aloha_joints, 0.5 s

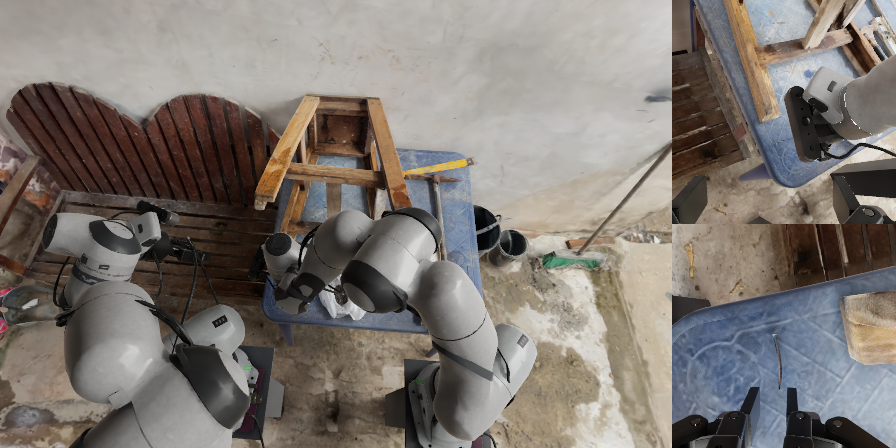R joints 49 42 8 -119 -15 164 -9, 299 185 51, 2 5 -100, 97 -23 0, 22. L joints 41 -43 1 -169 -35 113 81, 274 380 360, 28 -49 -83, -42 -83 35, 88. Camera -90 3 1292, 45 2 -89, 8 -100 2
[0.717, -0.755, 0.025, -2.942, -0.615, 1.965, 1.410, 1.00, 0.848, 0.741, 0.133, -2.083, -0.255, 2.862, -0.166, 0.25]

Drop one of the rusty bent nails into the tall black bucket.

[0.717, -0.755, 0.025, -2.942, -0.615, 1.965, 1.410, 1.00, 0.858, 0.843, 0.135, -1.959, -0.260, 2.819, -0.187, 0.26]
